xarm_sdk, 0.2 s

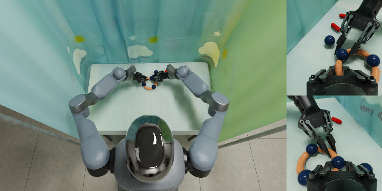R 645 -36 17, 22 72 -66, 95 -30 0, 34. L 639 3 15, 27 -65 -71, -92 -38 0, 19. Camera -33 7 1215, 40 2 -92, 1 -100 -2
right.set_servo_cartesian([645.2, -35.6, 17.4, 180.0, -48.9, 72.7])
right.set_gripper_position(278)
left.set_servo_cartesian([639.5, 2.6, 14.5, 179.9, -45.2, -67.4])
left.set_gripper_position(153)

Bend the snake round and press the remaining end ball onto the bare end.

right.set_servo_cartesian([643.1, -33.5, 16.4, 180.4, -49.0, 72.5])
right.set_gripper_position(0)
left.set_servo_cartesian([638.5, 0.4, 15.2, 179.9, -45.2, -67.4])
left.set_gripper_position(0)
